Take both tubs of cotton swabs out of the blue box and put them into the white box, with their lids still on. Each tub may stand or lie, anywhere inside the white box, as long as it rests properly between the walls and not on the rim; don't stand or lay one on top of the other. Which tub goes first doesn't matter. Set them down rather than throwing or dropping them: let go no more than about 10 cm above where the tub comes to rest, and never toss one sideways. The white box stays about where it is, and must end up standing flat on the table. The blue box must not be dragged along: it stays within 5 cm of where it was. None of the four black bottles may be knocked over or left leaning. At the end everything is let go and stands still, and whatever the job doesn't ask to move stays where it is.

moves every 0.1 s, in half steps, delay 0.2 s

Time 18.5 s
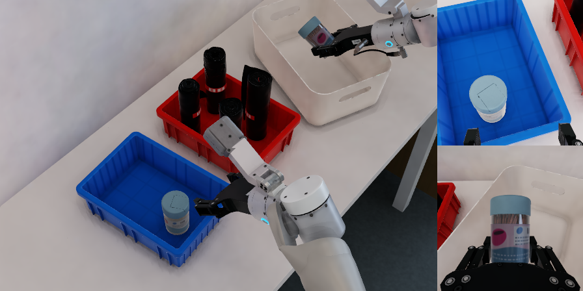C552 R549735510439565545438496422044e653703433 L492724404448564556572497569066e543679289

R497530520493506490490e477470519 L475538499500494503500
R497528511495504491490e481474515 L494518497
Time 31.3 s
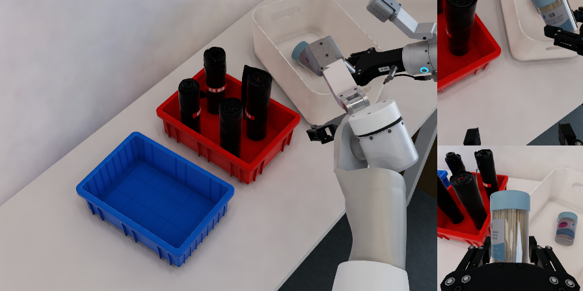C552 R553725482427561531458495410044e670709432 L544701427495570571591473533066e537671302

R492538547486510471490
R491548537486508471490e444452534
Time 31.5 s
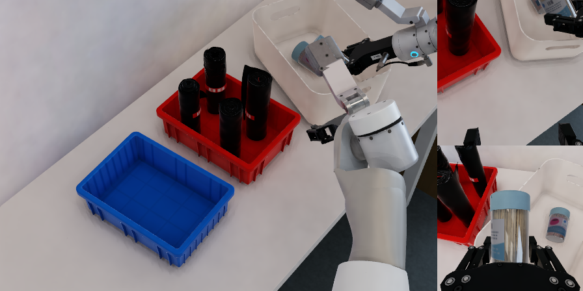C552 R553728489435569531454495412044e663705435 L544701427495570571591473533066e537671302

R492558524485506473490e457444542
R500562523488508470490
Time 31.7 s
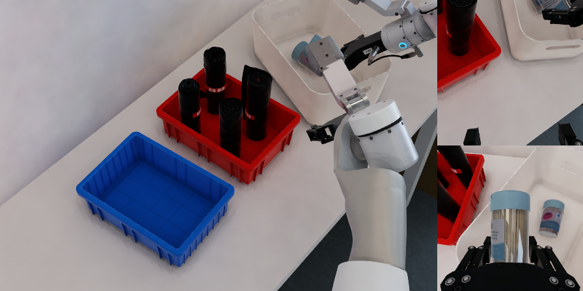C552 R552733492443577528450495413044e658701439 L544701427495570571591473533066e537671302

R504560518489508471490
R500550508492506477490
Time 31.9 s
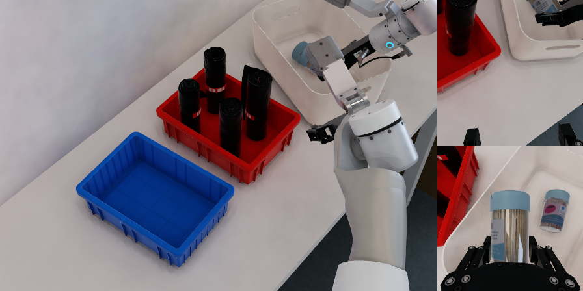C552 R552740494452584526447496415044e653695442 L544701427495570571591473533066e537671302

R497540503492504483490
R497520500496502490490
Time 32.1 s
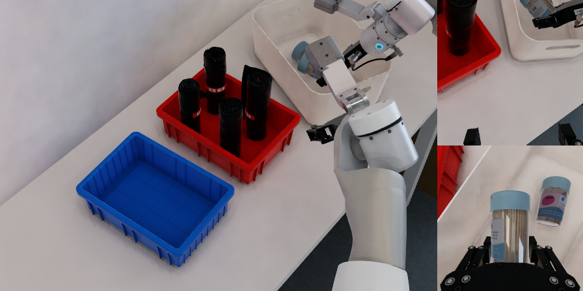C552 R552746496460588524445498416044e648691443 L544701427495570571591473533066e537671302

R497516500497502491490
R497520497495502491490
